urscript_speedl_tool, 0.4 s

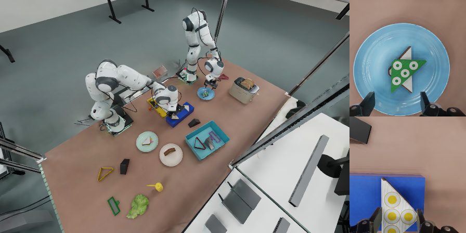R -14 1080 726, 0 100 -2, -73 -1 -68, 50. L 384 1104 1109, -7 99 12, -93 -11 35, 65. Camera 1204, 0 83 55, 100 0 0

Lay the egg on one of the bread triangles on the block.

speedl(in_tool([0.000, -0.003, 0.002, 0.00, 0.00, 0.00]), a=5) # right
rq_move(101) # right
speedl(in_tool([0.000, 0.000, 0.000, 0.00, 0.00, 0.00]), a=5) # left
rq_move(58) # left
